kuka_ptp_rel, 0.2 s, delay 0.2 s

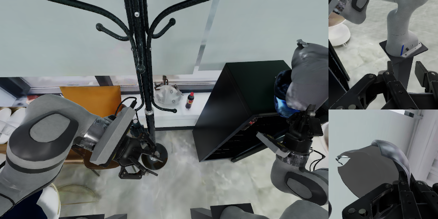R joints -146 41 79 -170 106 79 -113, 362 -533 1236, 64 -5 77, -75 18 64, 6. L joints -12 -36 -13 -156 -72 99 -57, 207 -1 1171, -37 -80 -47, -89 45 -7, 38. Camera 129 -6 1617, 53 -6 -84, -6 -100 3

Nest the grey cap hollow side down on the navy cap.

R: PTP_REL {A1 0.77, A2 0.20, A3 1.28, A4 0.40, A5 3.50, A6 0.73, A7 -1.66}
R: GRIP(0.5)
L: PTP_REL {A1 0.99, A2 -2.67, A3 1.04, A4 -1.01, A5 2.84, A6 -0.75, A7 0.16}
L: GRIP(37.9)
